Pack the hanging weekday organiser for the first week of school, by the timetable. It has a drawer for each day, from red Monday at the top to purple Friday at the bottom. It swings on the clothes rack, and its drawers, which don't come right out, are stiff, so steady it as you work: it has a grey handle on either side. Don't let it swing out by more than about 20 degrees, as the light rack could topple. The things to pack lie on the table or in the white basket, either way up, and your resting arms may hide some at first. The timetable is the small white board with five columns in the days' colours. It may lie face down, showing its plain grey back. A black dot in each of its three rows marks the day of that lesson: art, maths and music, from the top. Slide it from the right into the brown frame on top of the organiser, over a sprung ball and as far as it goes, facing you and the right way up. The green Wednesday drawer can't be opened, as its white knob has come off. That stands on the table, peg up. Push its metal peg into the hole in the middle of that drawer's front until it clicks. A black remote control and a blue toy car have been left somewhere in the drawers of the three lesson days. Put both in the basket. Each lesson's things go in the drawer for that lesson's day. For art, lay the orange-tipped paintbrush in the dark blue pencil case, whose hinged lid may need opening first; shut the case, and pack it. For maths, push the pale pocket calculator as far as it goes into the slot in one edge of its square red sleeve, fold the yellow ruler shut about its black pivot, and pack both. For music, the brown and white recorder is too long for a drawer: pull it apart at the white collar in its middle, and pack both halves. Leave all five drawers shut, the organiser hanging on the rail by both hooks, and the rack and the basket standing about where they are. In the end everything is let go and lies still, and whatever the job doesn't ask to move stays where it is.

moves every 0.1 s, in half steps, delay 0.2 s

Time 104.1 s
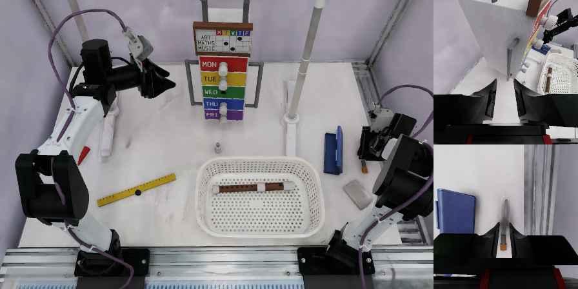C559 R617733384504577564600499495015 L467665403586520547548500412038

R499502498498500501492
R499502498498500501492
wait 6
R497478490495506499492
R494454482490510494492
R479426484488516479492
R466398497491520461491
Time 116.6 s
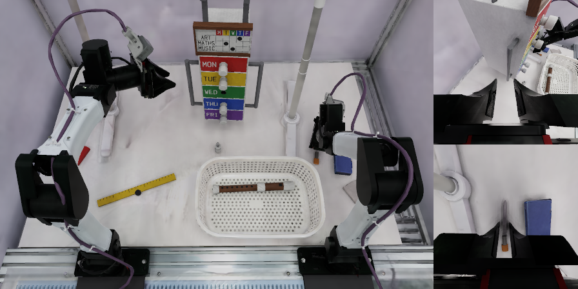C559 R582733392515577562597500476021 L467665403586520547548500412038

hold
R498488492499498498500
R495478487496498498500
R498466485
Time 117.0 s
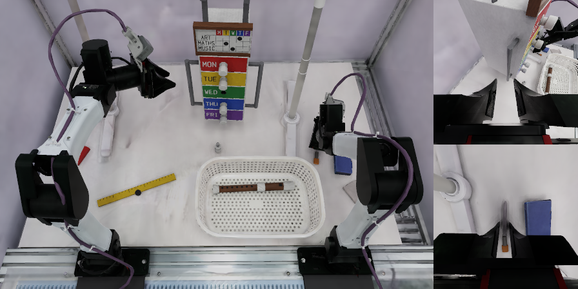C559 R582733392515576563597501476021 L467665403586520547548500412038

R500454481496496498500
R509442481496494498500
R516430488501492497500
R527418498506490499500
R536410509512488497500
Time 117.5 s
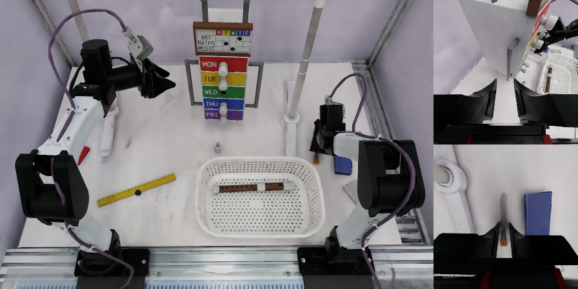C559 R582733387514581557597499477021 L467665403586520547548500412038

R548410511514484496540
R556412513516482495540
R542420520519482496532
R541424522518482494505
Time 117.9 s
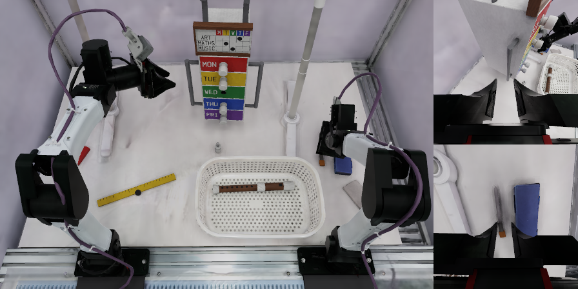C559 R587730382512583554598500478046 L467665403586520547548500412038

R535426524519482493500
R539426523519482493500
R542424524521486492500
R533426529521486492500
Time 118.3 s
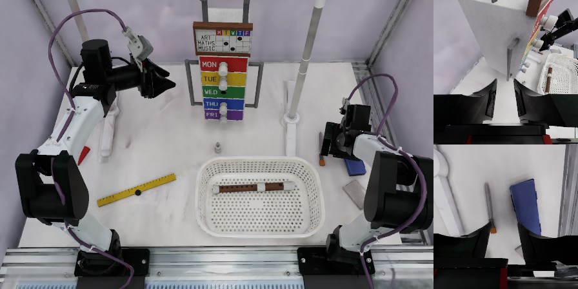C559 R593729379509584553598501482064 L467665403586520547548500412038

R521434532521486492500
R516442535521488492500
R517446536521490492500
R519452535521490492500
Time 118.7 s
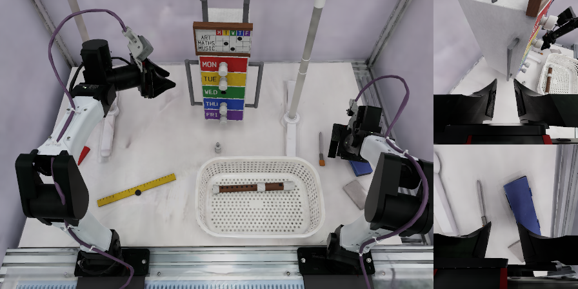C559 R597728378508585553599501484064 L467665403586520547548500412038

R520456534521492492500
R519460533520492491500
R515460533520492491500
R510462533518492492500
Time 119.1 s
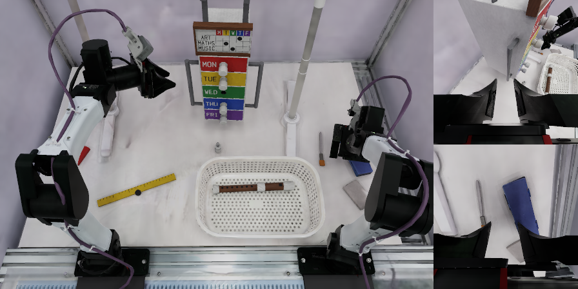C559 R598728378507584553599501485064 L467665403586520547548500412038

R508462530517492493500
R510464529517494493500
R509464527517494493500
R509464527518494494500
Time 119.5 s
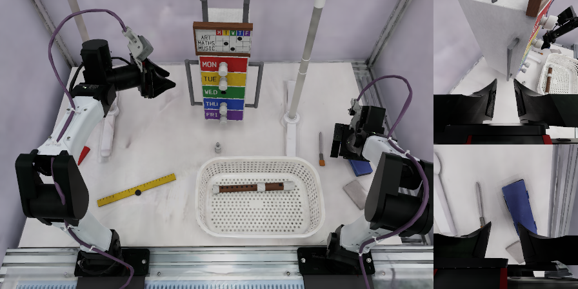C559 R598728378507584554599500486064 L467665403586520547548500412038

R508466525516494495500
R506468522513496495500
R505472516510498497500
R503476512508498498500
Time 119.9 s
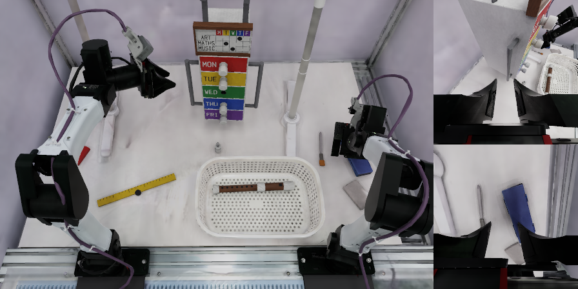C559 R599726380507582557599500488064 L467665403586520547548500412038

R502482511
R501490509
R502494508
R501494506
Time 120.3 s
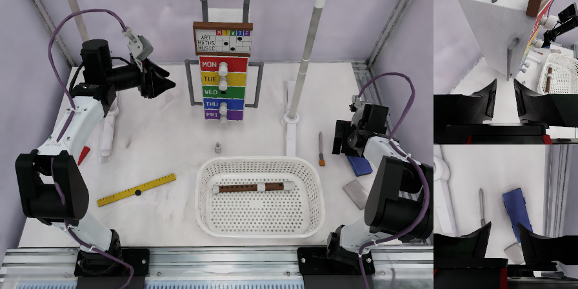C559 R599724381508580560599499489064 L467665403586520547548500412038

R500496504
hold
hold
R501504497
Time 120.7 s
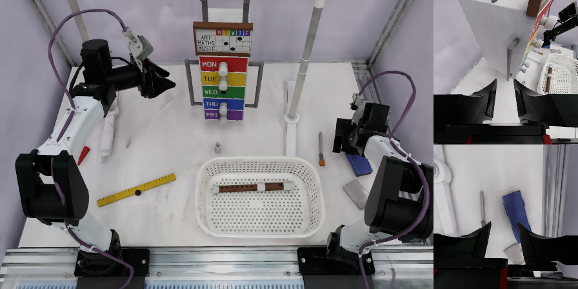C559 R599723382508579561599499489064 L467665403586520547548500412038

R499504498
R499504498
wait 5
R504498500500492500500
R510492501500484500500
R518490499500478500500
R520492498497474499500
R517500493496472500500
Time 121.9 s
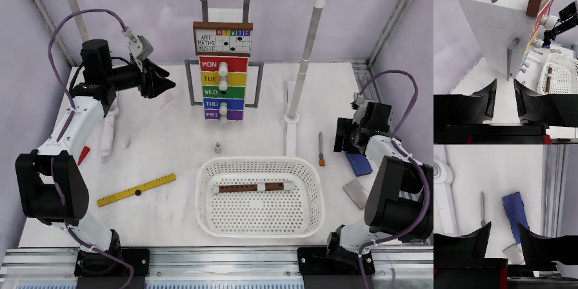C559 R601722383506578562600499491064 L467665403586520547548500412038

R512508488493470500500
R510516485494470501500
R510520485494472501500
R509524488494472501500
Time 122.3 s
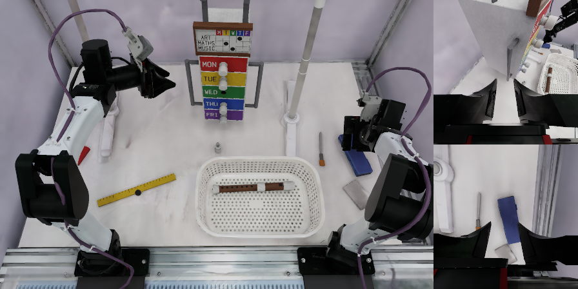C559 R605719384502577563600498500064 L467665403586520547548500412038

R507524489494474501500
R505520492497476502500
R502520492497478502500
R502518492497478502500
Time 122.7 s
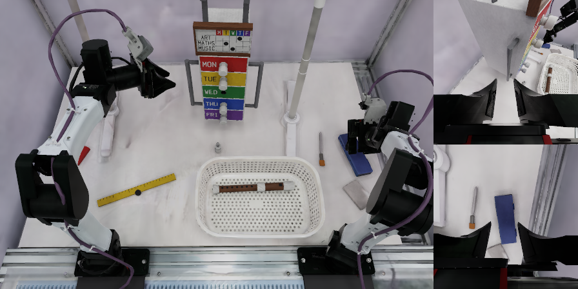C559 R608721383495578562599498511064 L467665403586520547548500412038

R503520494497478502500
R500516493495482503500
R495514491496488505500
R490510492496490505500
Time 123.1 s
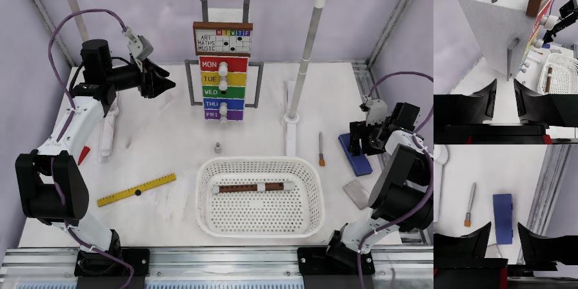C559 R610723383491578561598497518064 L467665403586520547548500412038

R488510491496492505500
R489510490496494505500
R490510492496496505500
R493510492
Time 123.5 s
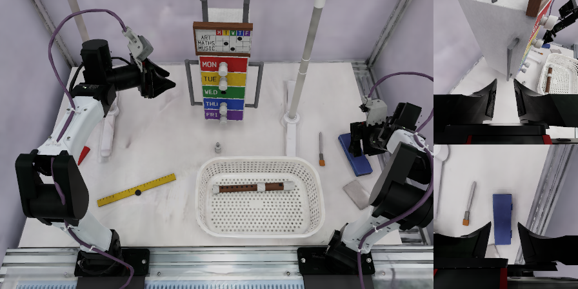C559 R610723383489578561598497521064 L467665403586520547548500412038

R494508494
R497506495
hold
hold
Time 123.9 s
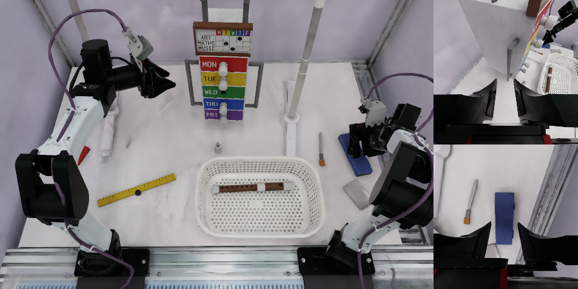C559 R609724382486579560597500523064 L467665403586520547548500412038

hold
R499508498
R499516498
R499522498
R499528498
R500526496
R499528494
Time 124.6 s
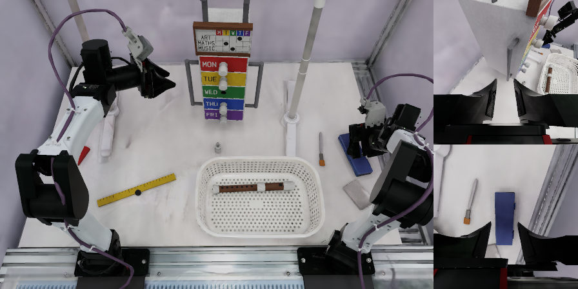C559 R609725382486579559597500523064 L467665403586520547548500412038

R498530492
R497528495
R496524493
R497516495
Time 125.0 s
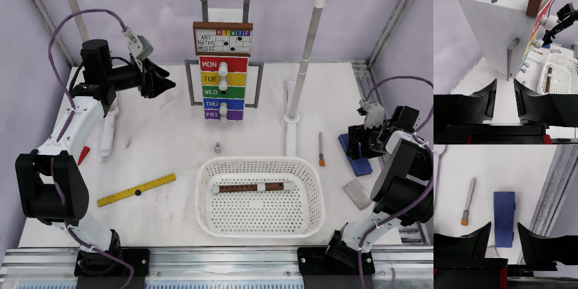C559 R609727382486579559597500523064 L467665403586520547548500412038

R497514495
R497512495
R496514493
R496512493
